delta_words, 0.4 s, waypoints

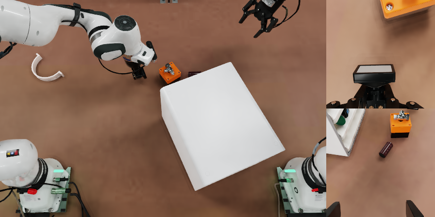R 339 812 688, -48 82 -32, -55 0 83, 89. L -143 964 570, 0 100 2, 32 2 -95, 27. Camera 1019, -2 93 38, 100 2 0

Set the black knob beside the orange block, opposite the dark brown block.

R right 1 tipaway 0 open 1 L right 26 down 10 away 10 tipnear 1 cw 18 tipleft 1 close 27
